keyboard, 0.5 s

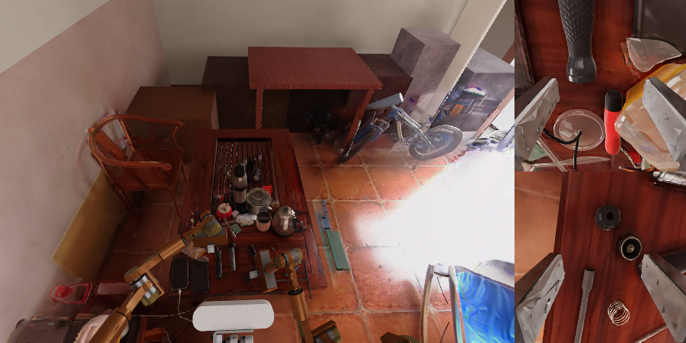R 29 1167 480, -28 94 19, -22 -25 94, 43. L -192 1172 615, 0 100 1, -99 0 -13, 48. Camera 1272, 2 71 70, 100 -3 0

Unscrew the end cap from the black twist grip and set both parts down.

esc
